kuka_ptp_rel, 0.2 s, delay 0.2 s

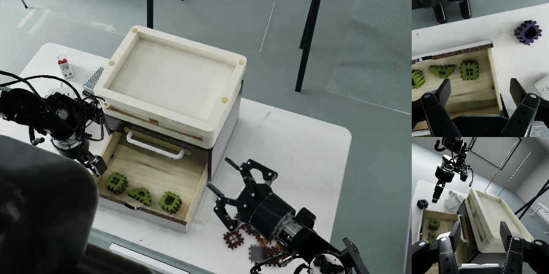R joints 79 -87 -13 118 53 33 -18, 320 -150 414, 44 88 -18, 81 -30 50, 61. L joints -114 30 47 -100 13 -32 28, 312 217 199, 0 2 -100, 17 98 2, 84. Camera 7 -235 1115, 47 17 -86, 35 -94 0

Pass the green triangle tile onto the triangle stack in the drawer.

R: GRIP(60.4)
L: PTP_REL {A1 -2.04, A2 3.30, A3 1.29, A4 -0.23, A5 2.10, A6 -2.93, A7 -0.67}
L: GRIP(85.2)
